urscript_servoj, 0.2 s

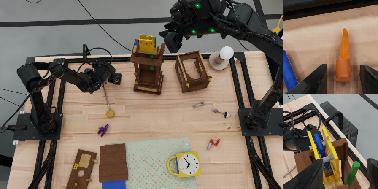R joints -27 97 120 -58 1 6, 209 -60 417, 39 72 -58, 85 -52 -8, 34. L joints 37 109 38 18 -28 -32, 290 209 11, 71 -14 -69, -20 -98 -1, 26. Camera -287 1 1009, 41 3 -91, -1 -100 -4
servoj([-0.4714, 1.6959, 2.1028, -1.0184, 0.0140, 0.1017]) # right
rq_move(145) # right
servoj([0.6373, 1.8998, 0.6670, 0.3111, -0.4970, -0.5572]) # left
rq_move(172) # left

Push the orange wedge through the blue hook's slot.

rq_move(147) # right
servoj([0.6406, 1.9043, 0.6593, 0.3359, -0.4876, -0.5481]) # left
rq_move(196) # left
